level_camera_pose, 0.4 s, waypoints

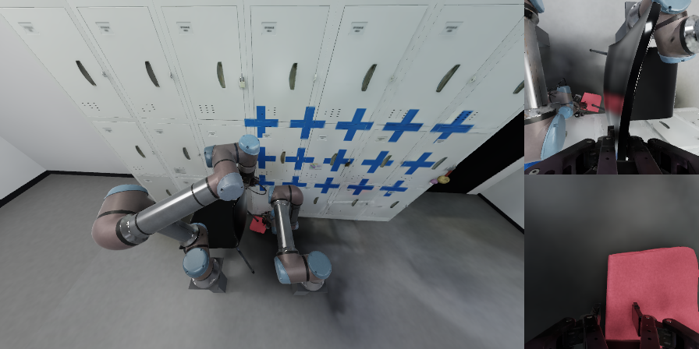R 42 1440 720, -24 97 11, -87 -26 41, 45. L -91 599 517, -15 97 20, -98 -16 6, 13. Camera 1049, 0 71 71, 100 0 0
R510860430476597511413474541045 L477650379485597520402484506013

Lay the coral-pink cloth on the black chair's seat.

R510861430476597511413474541000 L477650379484597519402482506000
